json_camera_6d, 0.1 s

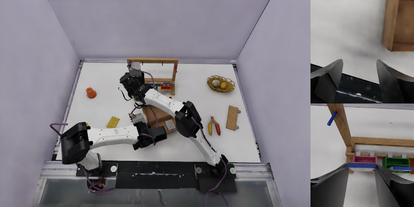R -110 -130 1017, -2 -58 81, 100 -2 1, 43. L -64 198 918, -15 6 99, 93 -33 16, 63. Camera 974, 1 -50 -87
{"right": {"position": [-0.110, -0.130, 1.017], "rotation": [-0.009, -0.812, -0.584, 1.000, -0.018, 0.009], "gripper": 0.043}, "left": {"position": [-0.064, 0.198, 0.918], "rotation": [-0.335, -0.942, 0.005, 0.931, -0.330, 0.158], "gripper": 0.063}}

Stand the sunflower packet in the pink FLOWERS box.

{"right": {"position": [-0.103, -0.132, 1.033], "rotation": [0.007, -0.811, -0.584, 1.000, 0.014, -0.007], "gripper": 0.030}, "left": {"position": [-0.074, 0.194, 0.919], "rotation": [-0.326, -0.945, -0.035, 0.924, -0.326, 0.201], "gripper": 0.062}}
